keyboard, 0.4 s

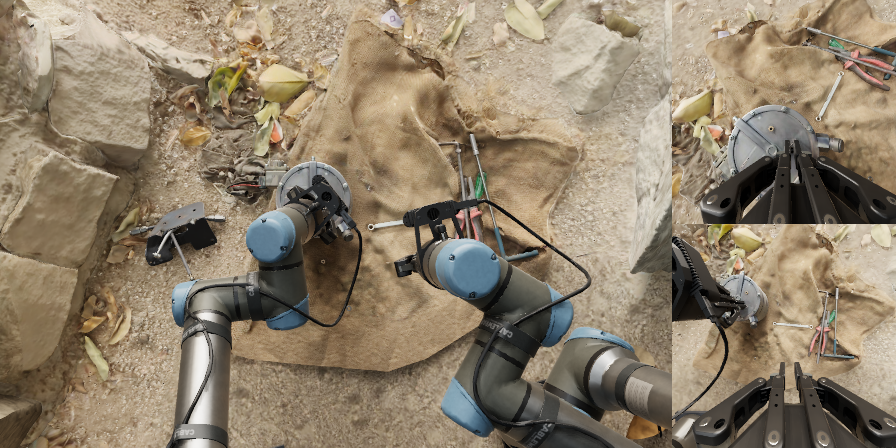R 157 1139 71, -4 99 14, 97 0 26, 17. L -26 1304 176, 28 92 28, 62 4 -78, 8. Camera 1439, 0 99 11, 100 0 0

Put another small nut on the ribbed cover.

R> x1 L> d1 f1 x8
